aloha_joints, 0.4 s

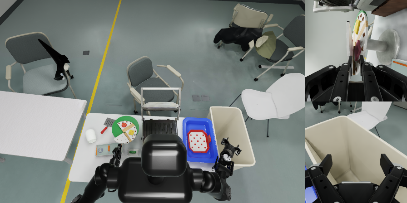R joints -2 -16 105 62 40 -6 11, 374 -610 151, 72 -54 -44, -60 -80 -1, 87. L joints 32 21 -61 -94 53 8 -37, 266 271 164, 98 -8 -17, -19 -17 -97, 16. Camera -135 25 1423, 55 2 -84, 7 -100 2
[0.564, 0.374, -1.065, -1.636, 0.930, 0.136, -0.651, 0.19, -0.041, -0.277, 1.826, 1.079, 0.690, -0.108, 0.201, 0.99]

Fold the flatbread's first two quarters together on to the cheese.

[0.612, 0.252, -1.168, -1.624, 0.549, -0.259, -0.547, 0.71, -0.041, -0.277, 1.826, 1.079, 0.690, -0.108, 0.201, 1.00]
